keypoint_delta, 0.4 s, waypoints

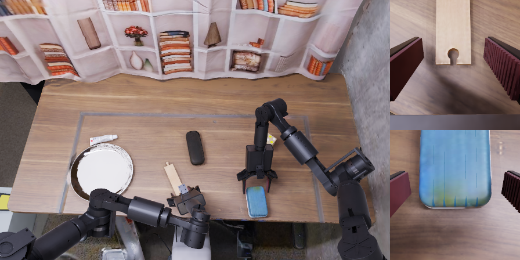R 257 1298 407, 4 87 -49, -100 0 -7, 86. L -43 1312 408, -20 87 46, 91 -1 41, 64. Camera 1340, 1 88 47, 100 -1 0

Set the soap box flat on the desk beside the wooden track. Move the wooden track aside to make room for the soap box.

R500516500500500499500500499 L500506501493500498504499503
